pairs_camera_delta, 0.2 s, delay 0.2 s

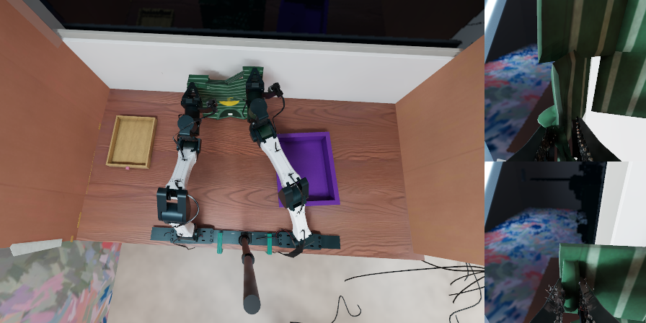R 47 -339 863, 0 -100 10, 3 10 99, 11. L -193 -293 891, 1 -100 7, 2 7 100, 12. Camera 1164, 0 -26 -97

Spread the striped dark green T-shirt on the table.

R: position x=-24 y=+47 z=+15 rotation rx=-7.8 ry=-1.4 rz=-1.4 grip=-11 | L: position x=-26 y=+54 z=+23 rotation rx=-5.0 ry=-0.7 rz=-2.0 grip=-12
